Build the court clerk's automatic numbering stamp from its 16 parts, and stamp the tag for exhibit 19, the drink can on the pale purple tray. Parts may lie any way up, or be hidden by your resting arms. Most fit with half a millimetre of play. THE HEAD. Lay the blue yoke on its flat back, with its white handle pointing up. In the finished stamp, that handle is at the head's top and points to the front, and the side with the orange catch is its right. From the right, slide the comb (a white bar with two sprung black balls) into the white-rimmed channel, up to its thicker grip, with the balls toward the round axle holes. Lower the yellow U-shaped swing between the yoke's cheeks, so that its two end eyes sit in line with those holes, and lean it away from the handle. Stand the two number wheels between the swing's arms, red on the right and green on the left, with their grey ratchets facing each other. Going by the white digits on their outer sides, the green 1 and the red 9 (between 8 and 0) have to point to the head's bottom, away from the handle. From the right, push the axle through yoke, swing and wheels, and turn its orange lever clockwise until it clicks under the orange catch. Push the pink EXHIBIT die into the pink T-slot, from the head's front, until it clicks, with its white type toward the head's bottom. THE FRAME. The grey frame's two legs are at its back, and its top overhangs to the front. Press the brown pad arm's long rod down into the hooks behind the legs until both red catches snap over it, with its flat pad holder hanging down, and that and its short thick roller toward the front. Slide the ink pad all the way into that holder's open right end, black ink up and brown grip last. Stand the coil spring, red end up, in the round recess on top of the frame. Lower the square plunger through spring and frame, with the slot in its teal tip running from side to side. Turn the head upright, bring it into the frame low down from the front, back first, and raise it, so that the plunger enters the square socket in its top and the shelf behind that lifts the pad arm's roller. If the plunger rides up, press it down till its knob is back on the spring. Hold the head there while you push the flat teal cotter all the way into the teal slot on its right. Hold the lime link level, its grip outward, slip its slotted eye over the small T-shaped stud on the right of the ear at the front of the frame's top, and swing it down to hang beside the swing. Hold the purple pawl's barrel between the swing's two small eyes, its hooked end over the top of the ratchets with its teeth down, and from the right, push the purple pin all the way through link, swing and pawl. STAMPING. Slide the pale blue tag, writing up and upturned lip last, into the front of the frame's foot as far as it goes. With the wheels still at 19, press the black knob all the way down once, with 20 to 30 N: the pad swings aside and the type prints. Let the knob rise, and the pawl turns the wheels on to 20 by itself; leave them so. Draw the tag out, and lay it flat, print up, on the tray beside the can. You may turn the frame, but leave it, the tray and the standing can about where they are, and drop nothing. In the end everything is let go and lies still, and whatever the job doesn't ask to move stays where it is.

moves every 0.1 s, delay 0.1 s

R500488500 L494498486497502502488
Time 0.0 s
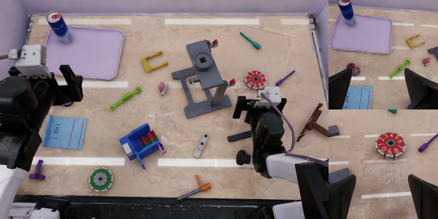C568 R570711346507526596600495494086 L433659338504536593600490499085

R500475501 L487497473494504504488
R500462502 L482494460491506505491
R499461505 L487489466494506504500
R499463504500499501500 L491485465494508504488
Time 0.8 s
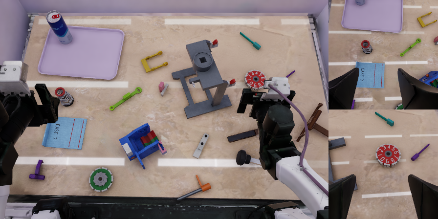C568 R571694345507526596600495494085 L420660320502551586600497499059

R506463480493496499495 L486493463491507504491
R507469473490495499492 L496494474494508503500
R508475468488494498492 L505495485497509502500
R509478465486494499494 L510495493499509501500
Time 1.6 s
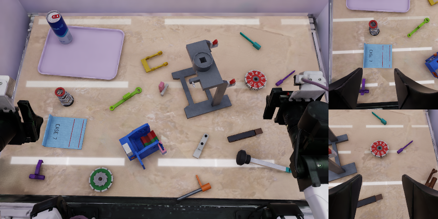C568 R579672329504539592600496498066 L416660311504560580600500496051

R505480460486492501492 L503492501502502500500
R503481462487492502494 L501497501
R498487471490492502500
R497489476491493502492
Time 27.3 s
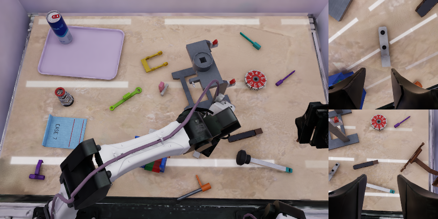C568 R584657310496557582600500505050 L526711309518591537585504448040

L512516504503492493500
L507514506502494496500
L505513508502496498500
L503513509502497499500
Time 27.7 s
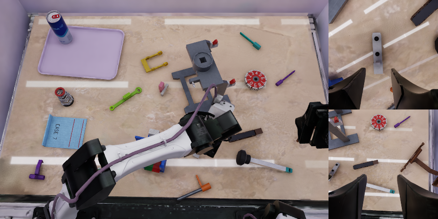C568 R584657310496557582600500505050 L528714309520590538588501452040

L502512510502497499500
L503509511502497498500
L503506511502497497500
L503504510502498497500
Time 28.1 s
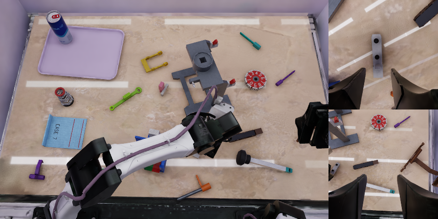C568 R584657310496557582600500505050 L528717309518591537588502453040

L503502508502498497500
L504501506502499497500
L504502505502499498500
L504501505502499498500
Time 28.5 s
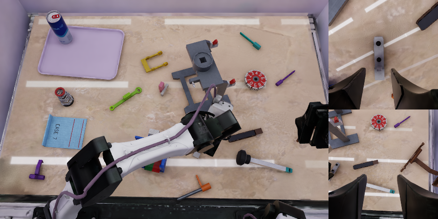C568 R584657310496557582600500505050 L528717310519591538588501453040

L503502505502499498500
L501502504
L499502503
L497503501
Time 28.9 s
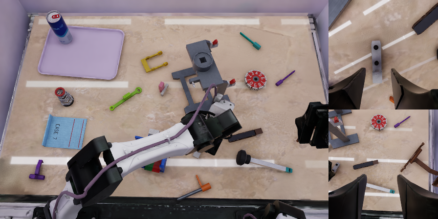C568 R584657310496557582600500505050 L530717312521590539589499453040

L496502499
L497501499
L498500499
hold
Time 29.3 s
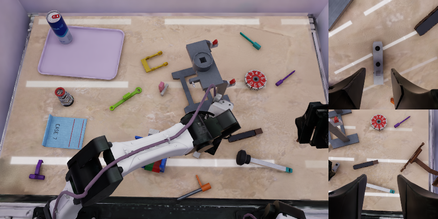C568 R584657310496557582600500505050 L529718312520590539589500454040

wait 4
L500505501
L501510503
L501510503
L503512504
L503514505
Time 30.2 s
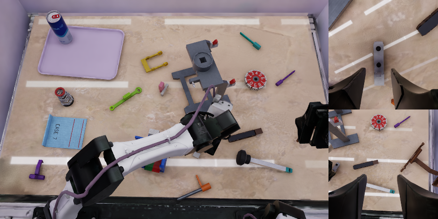C568 R584657310496557582600500505050 L529719312520590539589501454040

L503513505
L503513505
L503512506
L504511506
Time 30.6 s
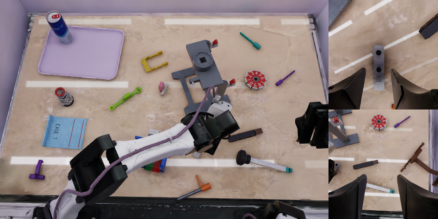C568 R584657310496557582600500505050 L529722313520590540589501455040

L505511506
L505511507
L506508506
L506504505
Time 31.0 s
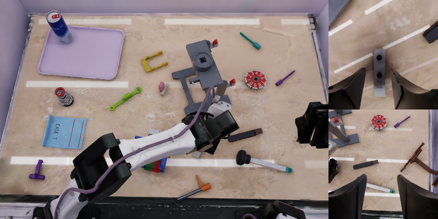C568 R584657310496557582600500505050 L529725314518590539589502455040

L507499505
L507498504
L507498504
L507498504
L507498504
L506498503
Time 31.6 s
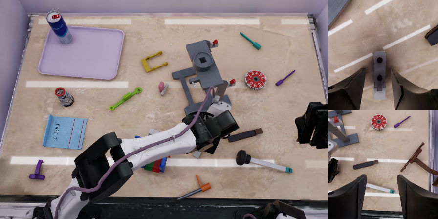C568 R584657310496557582600500505050 L530726314518590539589501455040

L504498502
L502498501
L502498500
L502498500
